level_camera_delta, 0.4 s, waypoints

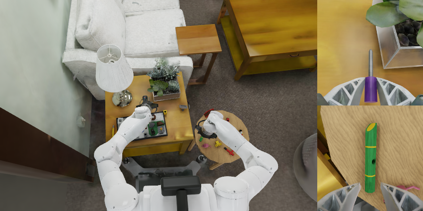R 284 1374 377, 0 100 1, 87 1 -49, 33. L -77 1358 613, 8 77 64, 99 -13 4, 14. Camera 1433, -1 92 40, 100 1 0

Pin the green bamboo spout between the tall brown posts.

R500542501499501499499 L500500500500500500490
